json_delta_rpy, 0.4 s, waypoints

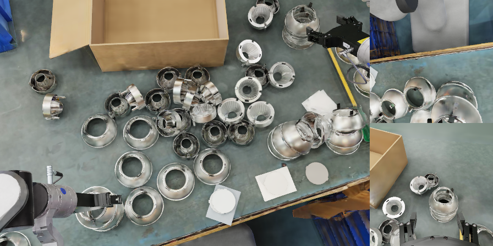R 567 -353 181, 80 17 -58, 23 -97 2, 69. L 272 187 94, 0 -35 -94, -1 94 -35, 9. Camera 174 32 874, 30 -5 -95, -16 -99 0

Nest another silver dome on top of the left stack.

{"left": {"position": {"x": -4.0, "y": -4.6, "z": -13.1}, "rotation": {"roll": 0.0, "pitch": 0.3, "yaw": -0.3}, "grip": 0.00}}
